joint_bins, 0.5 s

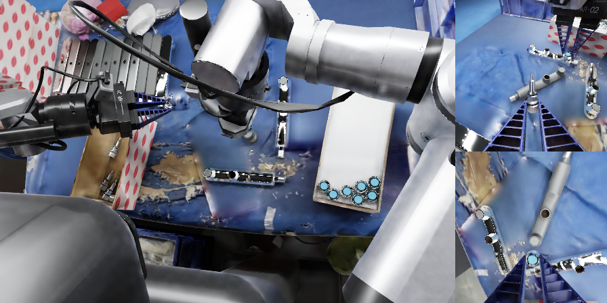R joints -87 -50 68 -101 -97 79 -91, 336 -45 89, -9 25 -96, 94 -30 -16, 22. L joints -87 89 -110 -110 15 -28 31, 377 132 116, 27 -84 -47, -94 -34 6, 19. Camera 143 -204 707, 21 30 -93, 6 -96 -29

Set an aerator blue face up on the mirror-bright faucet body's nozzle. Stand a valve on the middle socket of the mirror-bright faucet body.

135 137 135 135 138 120 127 0 128 128 128 128 128 128 128 0
